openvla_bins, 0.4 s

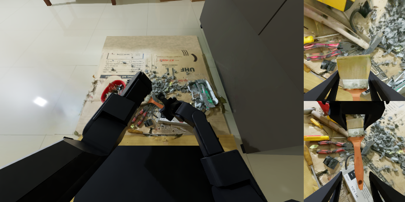R 61 33 636, -44 -8 89, 61 -76 24, 48. L -42 -25 711, 16 41 90, 61 -76 24, 49. Base. Camera 745, -1 -50 -86

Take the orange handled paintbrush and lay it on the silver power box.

124 118 147 128 129 126 122 128 128 128 128 128 128 84 128 128 128
